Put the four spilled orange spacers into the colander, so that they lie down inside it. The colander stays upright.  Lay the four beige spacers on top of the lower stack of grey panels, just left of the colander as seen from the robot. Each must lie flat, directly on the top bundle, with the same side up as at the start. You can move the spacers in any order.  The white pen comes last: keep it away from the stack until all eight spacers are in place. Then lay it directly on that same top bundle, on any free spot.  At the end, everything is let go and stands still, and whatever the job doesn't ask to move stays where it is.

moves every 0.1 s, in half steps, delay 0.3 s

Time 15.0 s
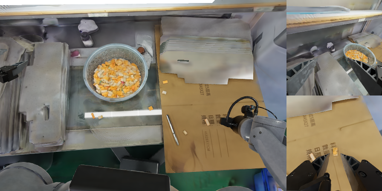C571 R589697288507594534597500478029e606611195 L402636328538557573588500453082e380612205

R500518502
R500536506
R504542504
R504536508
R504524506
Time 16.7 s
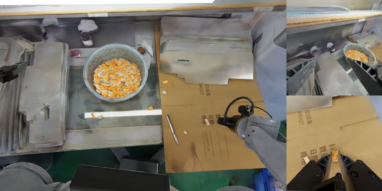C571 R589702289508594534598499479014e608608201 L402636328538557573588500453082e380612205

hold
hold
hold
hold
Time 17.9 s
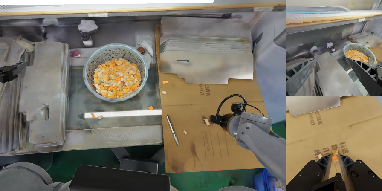C571 R579699290506595532597501477015e609608207 L402636328538557573588500453082e380612205

R337434587511474509490
R356442576508476506490
R362448568506476504490
R361452564504476504490e479464661
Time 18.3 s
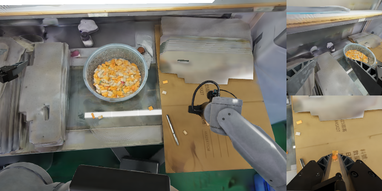C571 R556691300505595531599498489014e602630219 L402636328538557573588500453082e380612205

R376448569506476498490e475436666
R382450573506476496490
R374454569506476498490
R367468562504478500490
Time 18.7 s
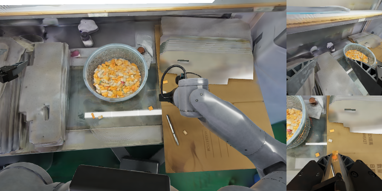C571 R528683311497595532600502506014e592635244 L402636328538557573588500453082e380612205

R367480558504478500490
R380516545502480500490e412492565
R394548534502484500490e418504543
R417578525500490498490
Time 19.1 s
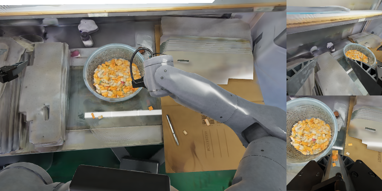C571 R504677323493594533598500521014e579629268 L402636328538557573588500453082e380612205

R423596516
R446582505
R464556498e455544483
R484526501500500500514e473536480
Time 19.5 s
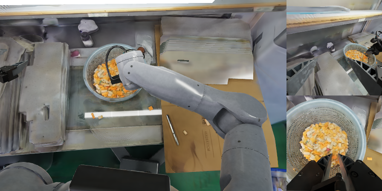C571 R484687331489594534595500530014e563631276 L402636328538557573588500453082e380612205

R492514492498500502509
R500502500500500500506
hold
hold
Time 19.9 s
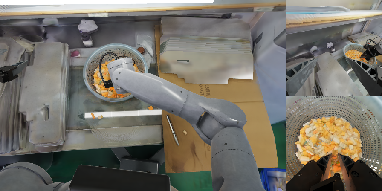C571 R478697332489594532595500531020e555638274 L402636328538557573588500453082e380612205

hold
R510482493
R517462485
R534424468502496500500
R552396455502494500500
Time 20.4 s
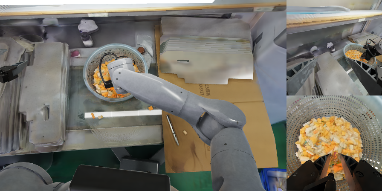C571 R478696331489594532595500531024e555638274 L402636328538557573588500453082e380612205

R569408444502492500505
R583434437504492500505e607442486
R593496437504492498500
R593544441502492498500
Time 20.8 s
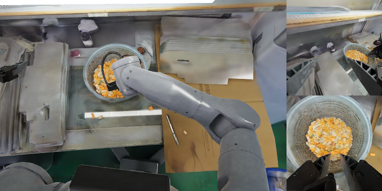C571 R484681322488594531594501535024e564635273 L402636328538557573588500453082e380612205

R583596441498492498500
R571620450496494498500
R552606457494498496500
R536576470494502496500e511534443
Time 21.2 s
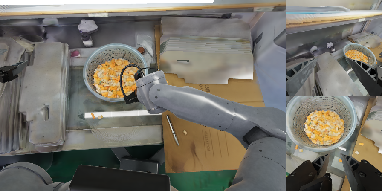C571 R499682311485593533591500541028e582630264 L402636328538557573588500453082e380612205

R517536485e502528464
R505516490
hold
hold
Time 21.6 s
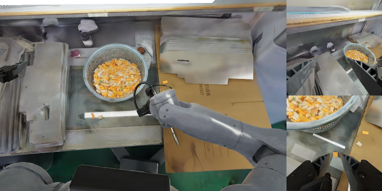C571 R508698305485594532590500543028e589635252 L402636328538557573588500453082e380612205

hold
R502516498500498500500
R502530500500496500500
R502536498
R502532498e491522482
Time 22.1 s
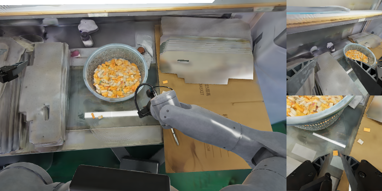C571 R508700305485594531590500543028e589637250 L402636328538557573588500453082e380612205

R498522498e491522482
R496516494
R498510498
R498510500
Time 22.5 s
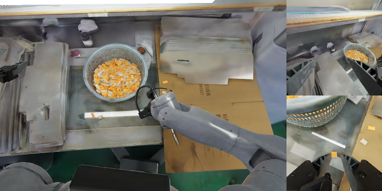C571 R509705305485594531590499544028e588639249 L402636328538557573588500453082e380612205

R498506500500498500481
R498504498500498500481
R500494496500500500489
R500482496500500500494
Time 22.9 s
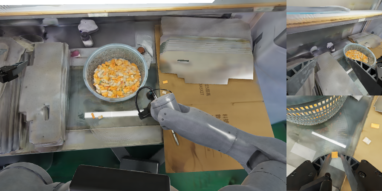C571 R508707305485594531590500544024e587640247 L402636328538557573588500453082e380612205

R502470496500500500494
R504464500500500500494
R502476502
R502490504
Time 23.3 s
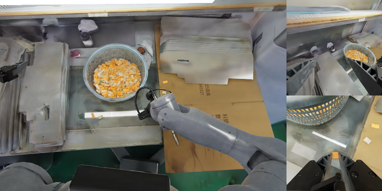C571 R508705304485594530590500544015e587640248 L402636328538557573588500453082e380612205

hold
hold
R498482508
R497464512
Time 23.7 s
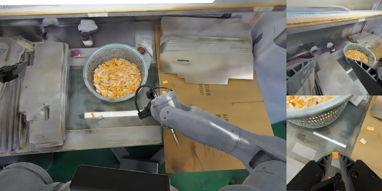C571 R508702304485594530590501545015e588639248 L402636328538557573588500453082e380612205

R484424531
R474394542
R457384563506498502490
R450392571506498502490e466436598
R437436582e451442595
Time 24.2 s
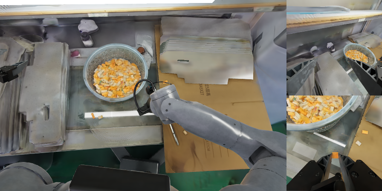C571 R507693306486595528590501544015e587636253 L402636328538557573588500453082e380612205

R435472592506500498490
R427530586
R423568583
R435592560e419526523
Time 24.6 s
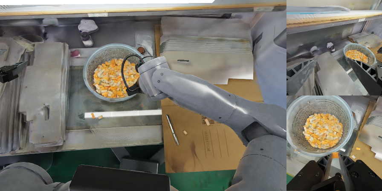C571 R498677320485594530590501544015e579628269 L402636328538557573588500453082e380612205

R444590545e429524512
R466564530
R475542513
R486518505500498500514
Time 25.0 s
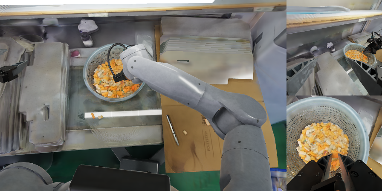C571 R485689337485594531590500544015e563631276 L402636328538557573588500453082e380612205

R496508498500498500509
R498502496500500500506
hold
hold
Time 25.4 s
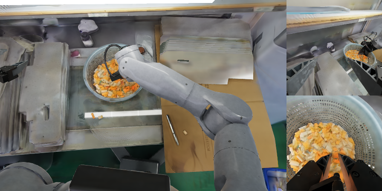C571 R481696340485594531590500544021e557633277 L402636328538557573588500453082e380612205

hold
hold
R508486496
R518468491502500502500
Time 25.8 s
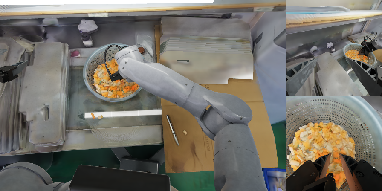C571 R481696340485594531590500544024e557633277 L402636328538557573588500453082e380612205

R539438488510480505500
R557416485515462509500
R577418486514446507500
R583430485512434507500
R603450482508424500500e609372480
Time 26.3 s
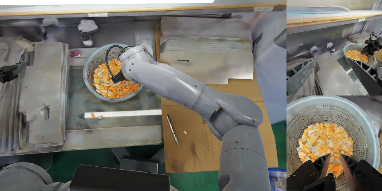C571 R484688336478592532584501554024e565631275 L402636328538557573588500453082e380612205

R621462477502412496500e590400467
R633494470495402482500e559430477
R648524464490392469500e531464486
R658556463487384449500e500480506
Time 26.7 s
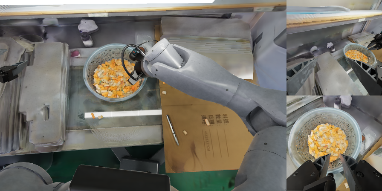C571 R492678334462588528561501580024e582617273 L402636328538557573588500453082e380612205

R666580464484380433500e473498522
R671608480488390423500e454516531
R664622497491404418500e440530533
R631608509492438438500e445540525
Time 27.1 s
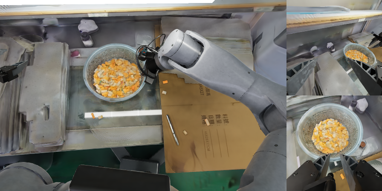C571 R501678334457589515524495597024e586613272 L402636328538557573588500453082e380612205

R577578514492472466500e459542512
R519534509496496492500
R496506502
hold
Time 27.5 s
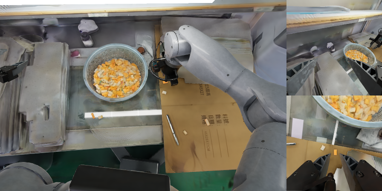C571 R525696334490600499475499597024e579616276 L402636328538557573588500453082e380612205

hold
hold
R498514502
R498530502
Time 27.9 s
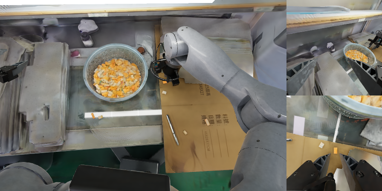C571 R526698335492600498474500597024e576619276 L402636328538557573588500453082e380612205

R498536500500502500500
R498532498e485542487
R498522498e487544485
R490518493
R494514496
